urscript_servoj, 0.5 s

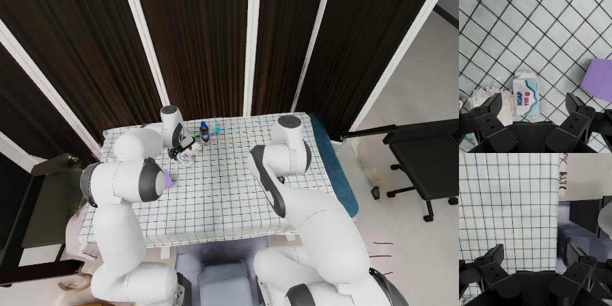R joints -1 -40 -1 -153 0 111 45, 329 -259 301, -2 1 -100, -100 3 2, 85. L joints -7 26 -2 -109 2 135 85, 620 146 117, 0 0 -100, -63 77 0, 85. Camera -135 -48 1167, 57 -4 -82, -10 -99 -2
servoj([-0.0164, -0.7020, -0.0156, -2.6671, 0.0021, 1.9458, 0.7812]) # right
rq_move(0) # right
servoj([-0.1255, 0.4478, -0.0409, -1.9076, 0.0284, 2.3520, 1.4862]) # left
rq_move(0) # left

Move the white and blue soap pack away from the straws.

servoj([-0.1289, 0.5398, -0.0444, -1.8239, 0.0369, 2.3559, 1.4939]) # left
